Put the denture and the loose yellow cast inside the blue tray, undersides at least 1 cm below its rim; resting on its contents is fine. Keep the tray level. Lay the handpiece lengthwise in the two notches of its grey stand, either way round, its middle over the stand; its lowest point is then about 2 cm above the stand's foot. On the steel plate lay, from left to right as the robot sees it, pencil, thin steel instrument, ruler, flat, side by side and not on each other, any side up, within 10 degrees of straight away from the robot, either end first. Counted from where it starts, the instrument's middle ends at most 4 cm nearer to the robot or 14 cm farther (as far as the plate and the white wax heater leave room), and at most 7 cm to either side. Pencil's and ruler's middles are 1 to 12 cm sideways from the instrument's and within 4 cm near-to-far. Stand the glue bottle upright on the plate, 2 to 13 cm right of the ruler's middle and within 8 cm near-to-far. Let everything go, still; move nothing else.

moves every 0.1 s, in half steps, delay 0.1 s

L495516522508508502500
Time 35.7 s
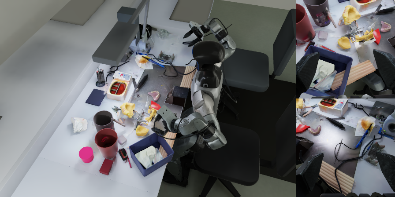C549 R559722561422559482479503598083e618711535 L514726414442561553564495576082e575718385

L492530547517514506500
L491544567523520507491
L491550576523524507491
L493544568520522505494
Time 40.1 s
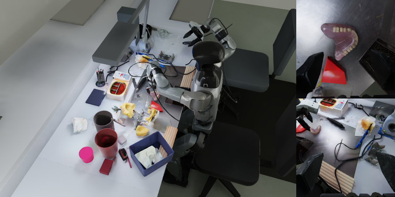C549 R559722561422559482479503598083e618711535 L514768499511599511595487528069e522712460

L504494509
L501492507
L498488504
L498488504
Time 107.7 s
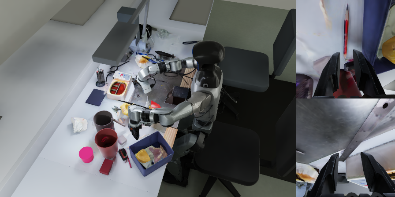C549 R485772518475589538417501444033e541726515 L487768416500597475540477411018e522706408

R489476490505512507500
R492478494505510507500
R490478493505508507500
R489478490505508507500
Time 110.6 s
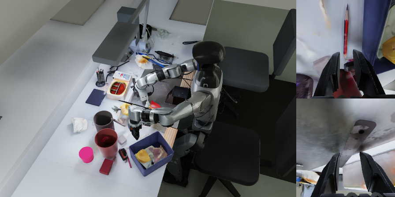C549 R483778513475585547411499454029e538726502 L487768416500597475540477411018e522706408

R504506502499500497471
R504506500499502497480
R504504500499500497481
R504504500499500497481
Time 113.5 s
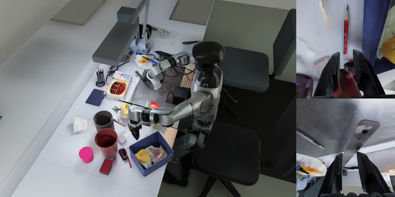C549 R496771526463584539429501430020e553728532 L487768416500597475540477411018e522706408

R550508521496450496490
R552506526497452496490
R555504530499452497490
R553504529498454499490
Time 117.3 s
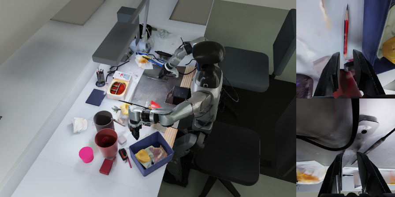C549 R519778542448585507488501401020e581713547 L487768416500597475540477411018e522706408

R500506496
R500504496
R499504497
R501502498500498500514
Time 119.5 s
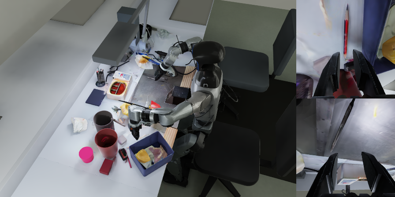C549 R511771530452588497505500400036e572713546 L487768416500597475540477411018e522706408

R478500433497476492500
R477496426494474495500
R480492447495482497500
R485490445495482502500
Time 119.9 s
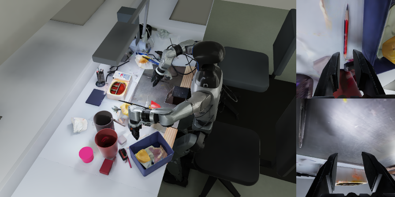C549 R508771517459590488521497402036e562715542 L487768416500597475540477411018e522706408

R488488438493480505500
R484484416492472507500
R486484439494480508500
R490486439497476510500e480516486
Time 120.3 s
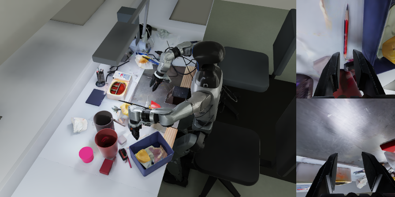C549 R507771506460589479533493406036e558717540 L487768416500597475540477411018e522706408

R494488432498472513500e481518484
R492486431496472512500
R492484440497472514500
R494486445499474515500
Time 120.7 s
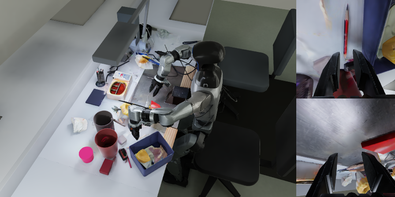C549 R507771496460587472547493412036e555720537 L487768416500597475540477411018e522706408

R496488446500474513500
R496488455501480512500
R496488464501482512500
R497490470499486511500
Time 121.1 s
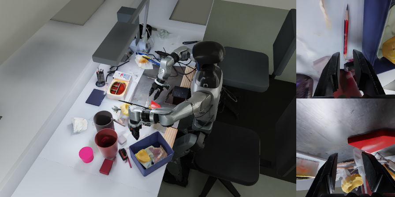C549 R507770488460585467559496419036e553721535 L487768416500597475540477411018e522706408

R494488472499488511500
R495488475498490508500
R496490478499490506500
R495488479499490506500
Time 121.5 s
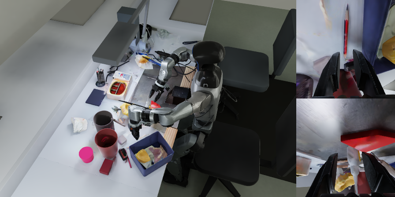C549 R508770484459584464564498423036e552722534 L487768416500597475540477411018e522706408

R495490479499490506500
R494490481499492506500
R495488484499494506500
R493488487499496506500
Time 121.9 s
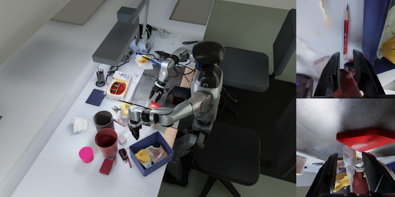C549 R508771482460584463567499426036e551722533 L487768416500597475540477411018e522706408

R494488490499498506500
R492488494
R493488492
R493490492
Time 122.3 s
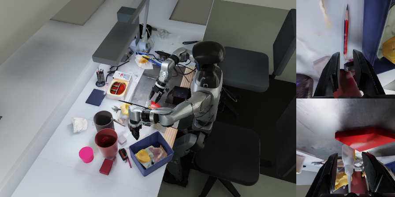C549 R508770482459583463568500426036e551722533 L487768416500597475540477411018e522706408

R494492495
R495494497
R496496498
hold
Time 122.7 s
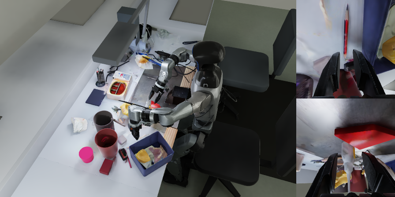C549 R507769481458583462568501427036e550722533 L487768416500597475540477411017e522706408

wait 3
R484510487496492503508
R468522475495484506508
R462528472497488505505
R466530478501494503500
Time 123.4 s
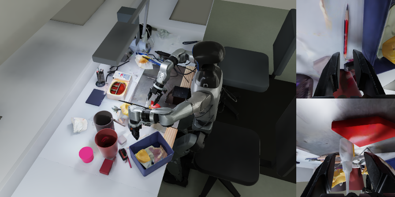C549 R504771477459580457572500431044e549722531 L487768416500597475540477411017e522706408

R479522487e480488481
R486516497e485480490
R498512504
R503512504
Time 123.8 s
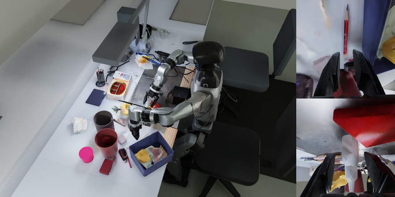C549 R500773475458580457573502432044e546721527 L487768416500597475540477411017e522706408

R504506502
R503504504
R502504501
R502502501501502498460
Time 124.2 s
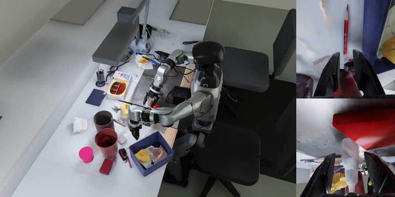C549 R500774475458580457573501432044e545721527 L487768416500597475540477411017e522706408

R501502503501502498460
R502502501501500498470
R502502501500500500484
R501502503500500500484
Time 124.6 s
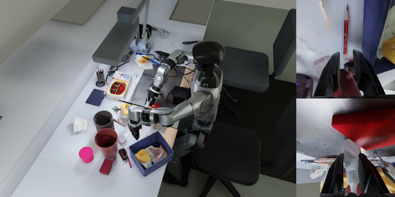C549 R500774475459580457573501431017e545721527 L487768416500597475540477411017e522706408

R502502501500500500484
R503488504
R501474507
R500460509
R498454504
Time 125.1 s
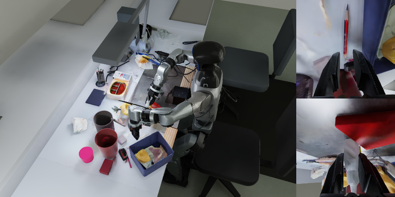C549 R500772476459581458573501431017e546720528 L487768416500597475540477411017e522706408

R499468502
R501484498e498482504
R499492497
R499496497
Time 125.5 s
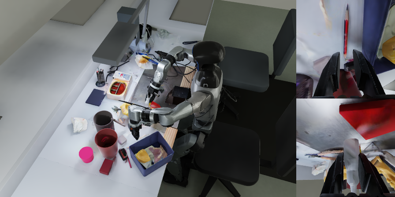C549 R500768477459581458573501432017e546716529 L487768416500597475540477411017e522706408

hold
R498496499
R498496499
R498496499
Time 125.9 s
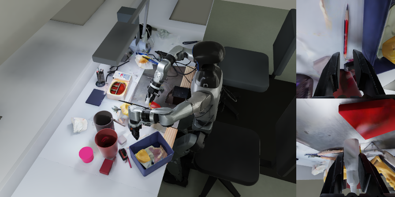C549 R501768477459581457573501432017e546716529 L487768416500597475540477411017e522706408

hold
hold
R504498529500508500490
R509496558500516500490
R515496577500522500490
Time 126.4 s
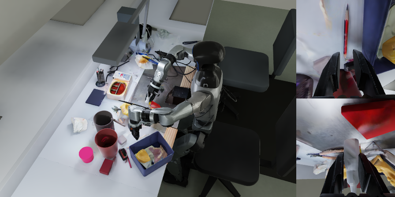C549 R500767480457580459571501429017e547715531 L487768416500597475540477411017e522706408

R520496575500522500490
R520494572497522501490
R514496547497514501490
R514498547498516499490
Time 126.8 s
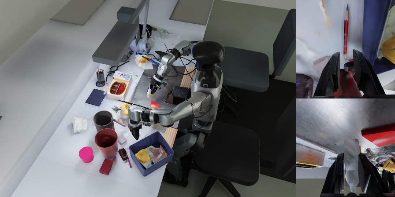C549 R503767494452580466560502420017e556713539 L487768416500597475540477411017e522706408

R514498556498518499490
R518500581500524500490
R512500553498516499490
R512502551498516499490
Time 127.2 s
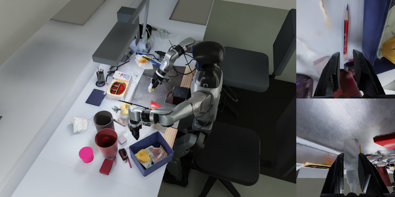C549 R506766506448580472550502413017e563711543 L487768416500597475540477411017e522706408

R512504560498520499490
R517506582500528500490
R512504553500518500490
R512504553497518501490
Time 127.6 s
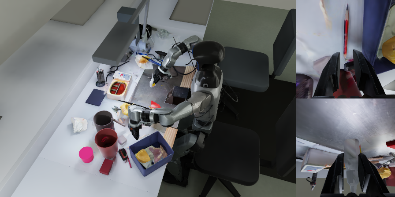C549 R508766517444580479538502408016e570710545 L487768416500597475540477411017e522706408

R513508563498522499490
R518510585500528500490
R511506559500520500490
R512506562500520500490
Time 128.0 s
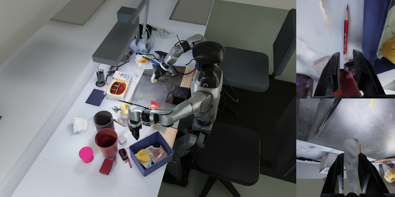C549 R510767527442580485527502404016e575708546 L487768416500597475540477411017e522706408

R512508569498524499490
R520510590499530497490
R514508565498522499490
R514510561501520498490
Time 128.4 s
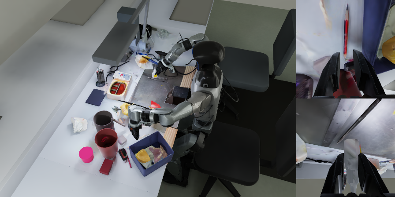C549 R512767538440580492514501401016e578707547 L487768416500597475540477411017e522706408

R515514559501520498490
R518516567501520498490
R517516560501518498490
R513512545501514498490
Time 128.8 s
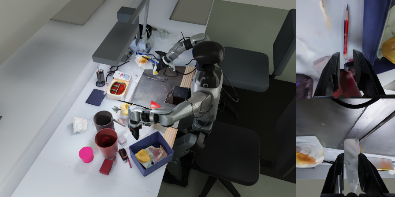C549 R513769547439579498504500400016e580707547 L487768416500597475540477411017e522706408

R513514536502510496490
R514518530500508496490
R512522529500506496490e504516500
R511522523e504518502
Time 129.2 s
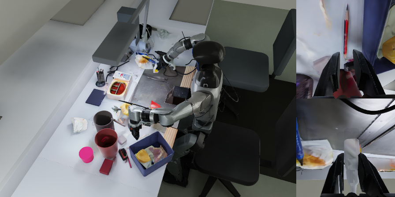C549 R514770551439579501499500400016e580708547 L487768416500597475540477411017e522706408

R507514521
R504508522504504500490
R509512518
R507514513
